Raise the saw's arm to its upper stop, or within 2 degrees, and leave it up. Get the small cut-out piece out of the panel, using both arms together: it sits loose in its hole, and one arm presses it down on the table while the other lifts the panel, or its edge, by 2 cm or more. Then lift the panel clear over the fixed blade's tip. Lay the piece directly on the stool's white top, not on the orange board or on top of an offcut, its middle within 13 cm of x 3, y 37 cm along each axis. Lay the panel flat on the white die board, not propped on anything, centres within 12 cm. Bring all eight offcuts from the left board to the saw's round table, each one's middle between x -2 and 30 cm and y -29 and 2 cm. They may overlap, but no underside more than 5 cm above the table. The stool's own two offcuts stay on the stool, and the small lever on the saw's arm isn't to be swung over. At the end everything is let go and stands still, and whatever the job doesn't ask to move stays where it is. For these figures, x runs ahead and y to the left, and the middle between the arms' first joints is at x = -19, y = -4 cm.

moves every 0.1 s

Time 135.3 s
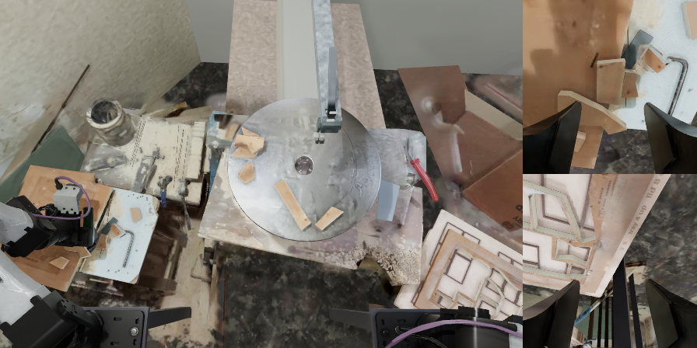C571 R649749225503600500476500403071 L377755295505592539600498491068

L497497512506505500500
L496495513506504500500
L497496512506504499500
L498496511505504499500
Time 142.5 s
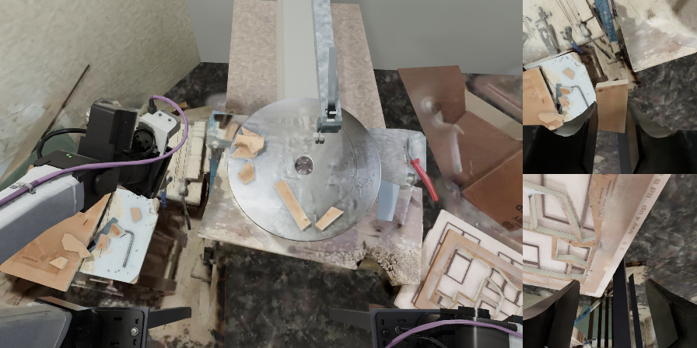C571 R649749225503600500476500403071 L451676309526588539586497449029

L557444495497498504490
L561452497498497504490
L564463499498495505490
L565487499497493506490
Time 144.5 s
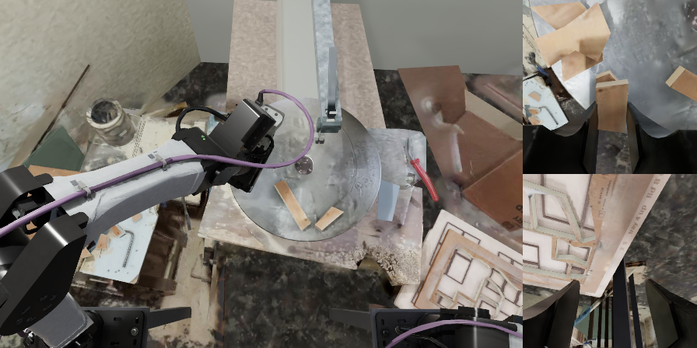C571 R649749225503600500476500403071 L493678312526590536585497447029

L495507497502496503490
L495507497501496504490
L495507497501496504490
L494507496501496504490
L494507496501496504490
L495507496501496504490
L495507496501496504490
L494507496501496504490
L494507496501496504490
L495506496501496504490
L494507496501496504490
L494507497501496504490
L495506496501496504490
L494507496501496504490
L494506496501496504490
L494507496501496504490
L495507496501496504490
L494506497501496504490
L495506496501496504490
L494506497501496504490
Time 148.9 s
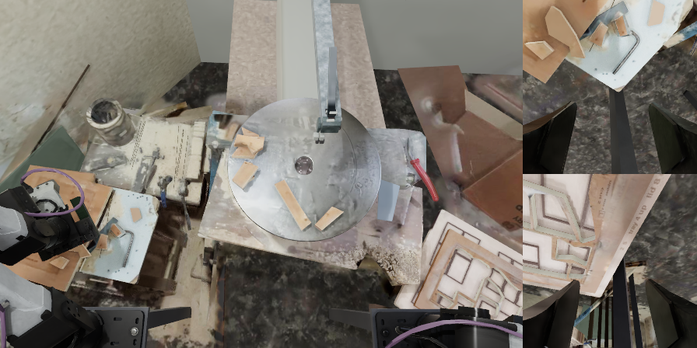C571 R649749225503600500476500403071 L391723286489594531591496542078

L425541516510484510500
L436543511508485509500
L455544508505491507500
L467545507504496506500
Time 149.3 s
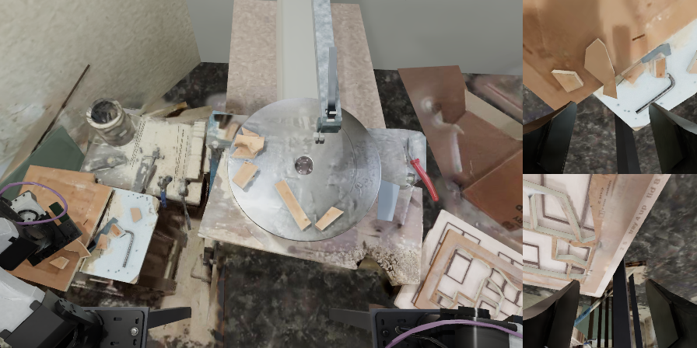C571 R649749225503600500476500403071 L371743288479592533581498558078

L476541507503499505500
L481537507503501505500
L486520507503501504500
L489505507503501504500
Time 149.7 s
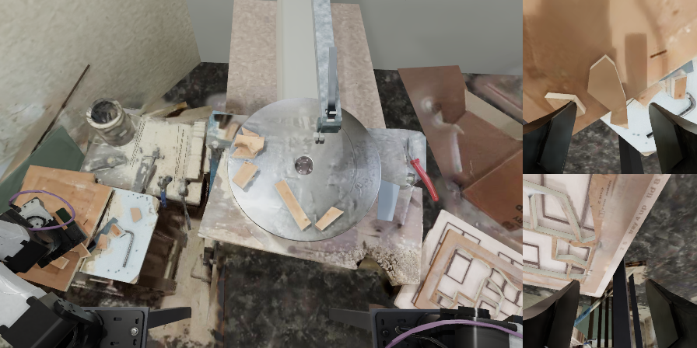C571 R649749225503600500476500403071 L368756288478591534581498558078

L491495506502500504500
L491494506502500504500
L492494505501500504500
L492494505501500503500
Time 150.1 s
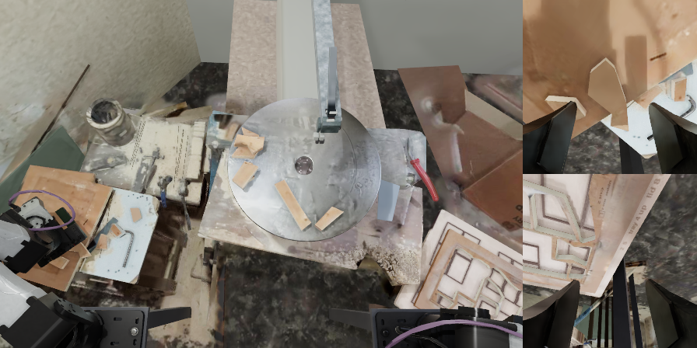C571 R649749225503600500476500403071 L367756289477591535581498558078

L493495504501500503500
L493495504501500503500
L493495504501500503500
L493495504501499503500
L493495504501499503500
L493495504501499503500
L494495503
L494495503
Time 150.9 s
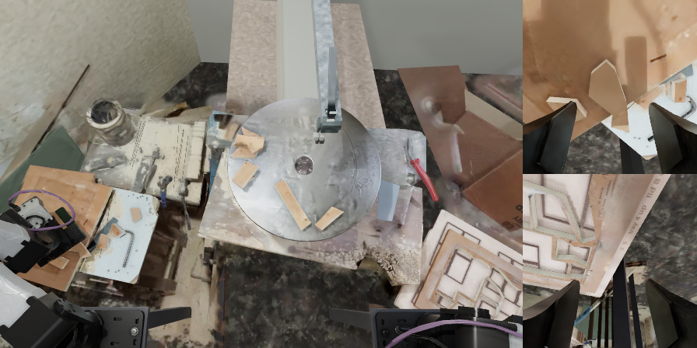C571 R649749225503600500476500403071 L367756289477591536581498558078

L494495503
L494495503
L495495503
L495495503
L495495503
L495495503
L494495503
L495496502
L495496502
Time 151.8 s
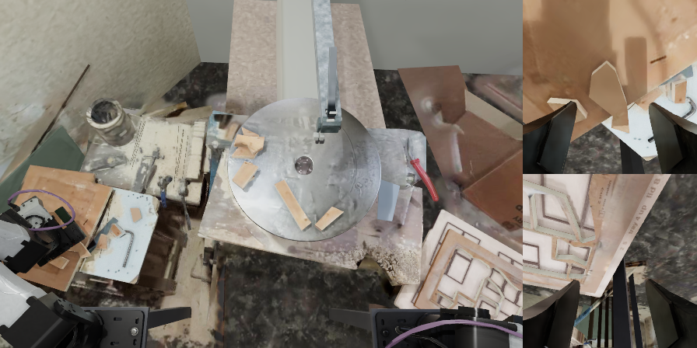C571 R649749225503600500476500403071 L367756289476590536581498558078

L495496502
L496496502
L496496502
L496499501
L495502500
L495505499
L496508499
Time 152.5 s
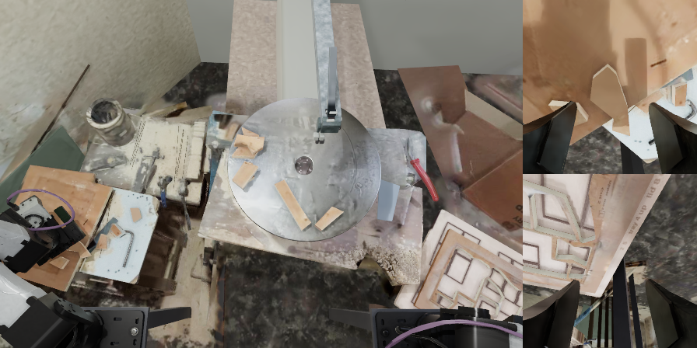C571 R649749225503600500476500403071 L366756290475590537581498558078

L498515498
L499519496
L499517496
L499513496
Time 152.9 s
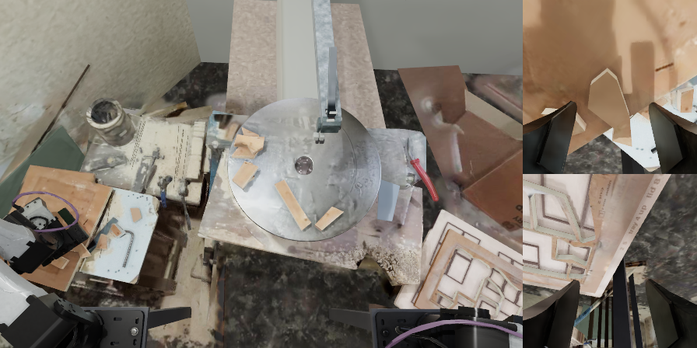C571 R649749225503600500476500403071 L366760290476590537581498558078

L498509498
L497509498
L498509498
L499509497
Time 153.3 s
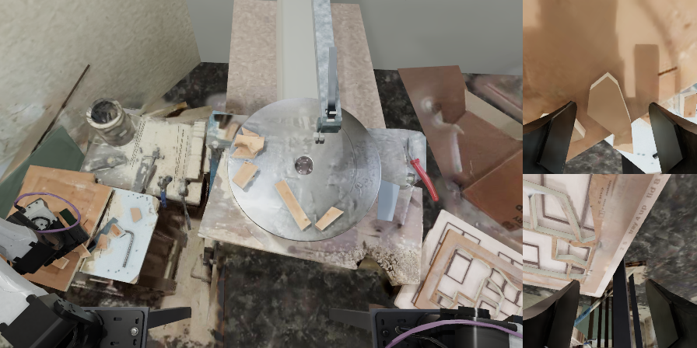C571 R649749225503600500476500403071 L366763290475590537581499558078

L499507496
L499505496
L500505496
L501505495
L501505495
L501505495
L501505495
L501505495
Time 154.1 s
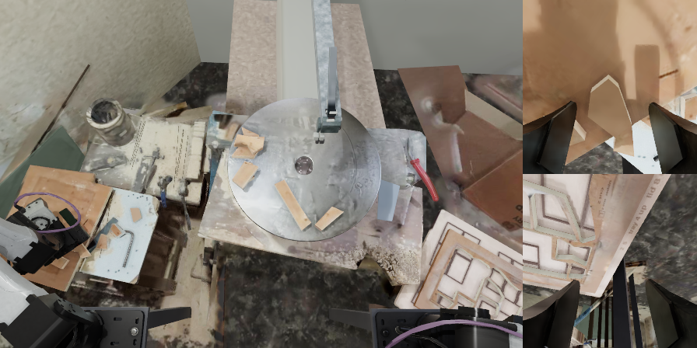C571 R649749225503600500476500403071 L365763290475589538581499558078

L501505495
L501505495
L501505495498500499460
L501505495498500499460
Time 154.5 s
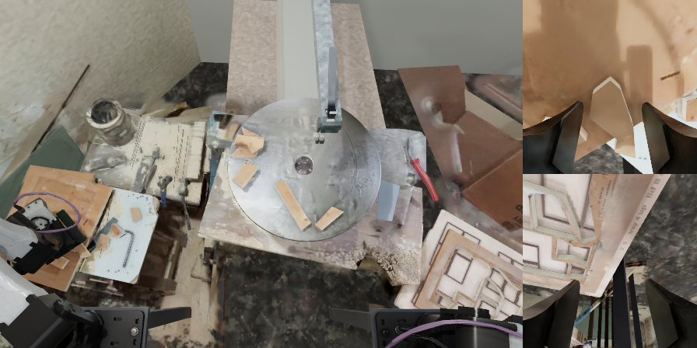C571 R649749225503600500476500403071 L364763291474589538581499558053

L503505495498500499461
L506505494498500498482
L506505494498500498483
L506505494498500498483
L503500497
L499495500
L499479500
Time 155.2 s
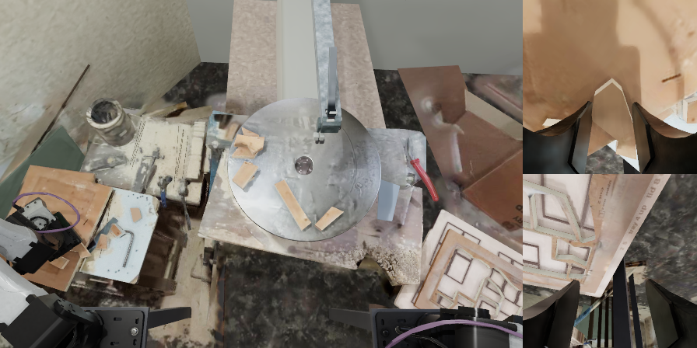C571 R649749225503600500476500403071 L364763291474589538581499558042

L498462501
L503437504
L507419507
L527421508500501501490
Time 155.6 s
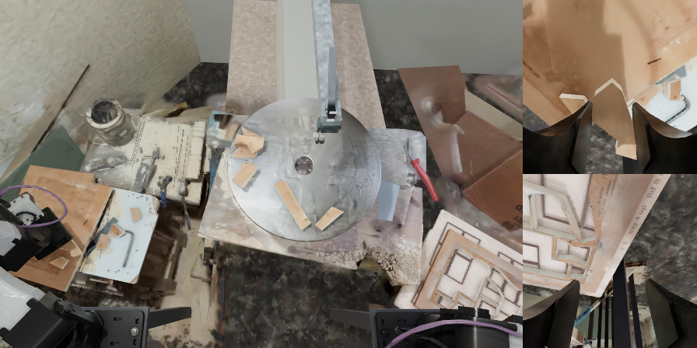C571 R649749225503600500476500403071 L365745291474589538582499558042

L547430507
L564441504498501499490
L569446499497498499490
L564445499498495500490
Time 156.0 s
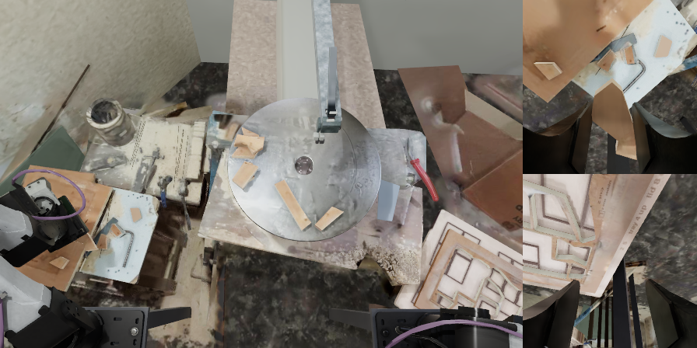C571 R649749225503600500476500403071 L387725292480590539587498550042

L560443501499494502490
L559444499499492501490
L561447493497491501490
L562451485495490500490
